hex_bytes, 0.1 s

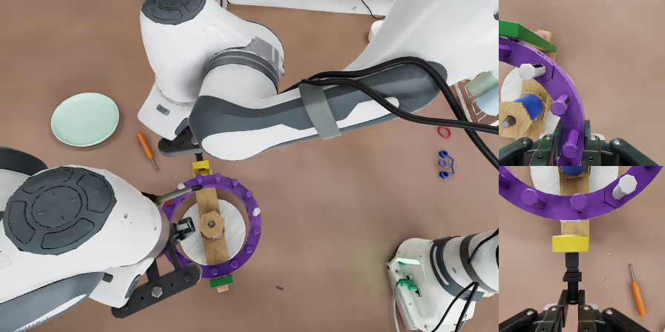R -69 544 293, -2 100 5, -97 -1 -23, 16. L -110 552 60, 3 100 4, -91 4 -41, 25. Camera 706, 10 92 39, 99 -10 0

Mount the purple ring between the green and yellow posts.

800800800800800800FF0800800800800800800FE5
